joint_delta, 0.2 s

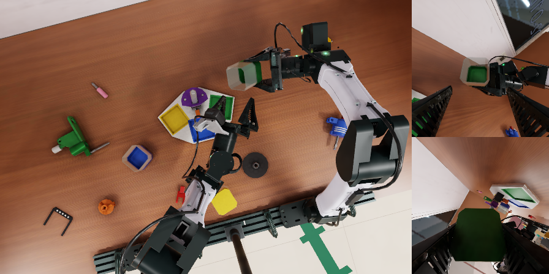R joints -9 123 82 -36 -71 74, 439 -153 121, 22 92 -33, -87 3 -50, 64. L joints -49 115 43 70 -17 -44, 364 -92 152, 85 -52 -2, -37 -63 68, 93. Camera 263 22 888, 4 -1 -100, -26 -97 0

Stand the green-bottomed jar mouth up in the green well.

R501484491485475540490 L500500500500500500501
